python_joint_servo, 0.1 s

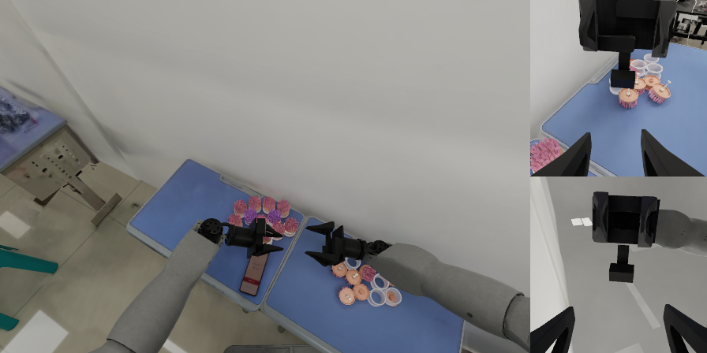R joints -24 -43 72 72 119 -50 -55, 427 -73 243, 12 97 21, -99 12 -2, 70. L joints 3 24 -29 -81 5 -9 65, 436 14 201, -3 -94 -33, -100 3 0, 39. Torso joints -100. Base. Camera 161 61 972, 56 -1 -83, -1 -100 0
right.servo_j([-0.411, -0.747, 1.262, 1.252, 2.072, -0.881, -0.961])
right.gripper.move(0.070)
left.servo_j([0.059, 0.420, -0.499, -1.406, 0.090, -0.164, 1.138])
left.gripper.move(0.039)
torso.move(-0.100)
base.move(0.000, 0.000, 0.000)

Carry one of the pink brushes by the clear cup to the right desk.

right.gripper.move(0.071)
left.servo_j([0.036, 0.423, -0.483, -1.422, 0.085, -0.156, 1.079])
left.gripper.move(0.063)
